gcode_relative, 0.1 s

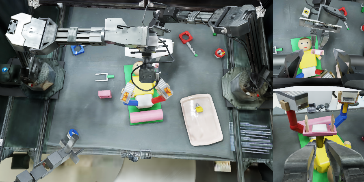R 46 -35 130, -97 13 -18, 13 99 1, 11. L 50 -21 248, 28 -17 -95, 2 -98 18, 70. Camera -292 25 909, 28 0 -96, 5 -100 1

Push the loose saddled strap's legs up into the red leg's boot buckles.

T1 G91 G1 X-9.7 Y-8.1 Z-5.5 A0.0 B0.2 C1.8 S0.0
T2 G91 G1 X-6.4 Y-2.4 Z-1.9 A-1.1 B0.3 C2.2 S70.6
